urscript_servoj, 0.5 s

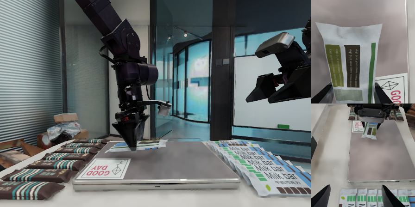R joints -16 103 64 -74 -55 -120, 272 -234 176, -1 86 -52, 100 1 -1, 62. L joints -37 121 83 -46 5 62, 313 42 66, -2 -13 -99, -99 16 0, 50. Camera -34 -11 181, 100 1 -5, 1 -100 0
servoj([-0.2792, 1.7977, 1.1203, -1.2977, -0.9683, -2.0897]) # right
rq_move(76) # right
servoj([-0.6465, 2.1191, 1.4524, -0.8034, 0.0823, 1.0783]) # left
rq_move(112) # left

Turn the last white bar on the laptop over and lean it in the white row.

servoj([0.0787, 1.8647, 0.8034, 0.1068, -1.4113, -0.9835]) # right
servoj([-0.4107, 1.8939, 1.1384, -0.3953, 0.7558, 1.0994]) # left
rq_move(236) # left
